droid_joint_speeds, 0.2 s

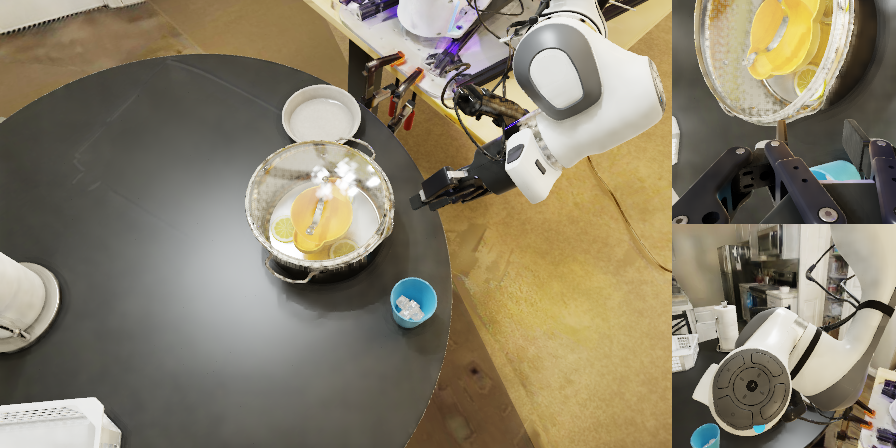R joints 35 16 22 -126 -60 120 35, 404 351 190, 52 -42 -74, -71 26 -65, 47. Camera 768 547 904, -29 -33 -90, -74 67 0

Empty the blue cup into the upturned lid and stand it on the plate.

[0.14, 0.24, 0.02, 0.28, -0.32, -0.10, -1.01, 0.25]
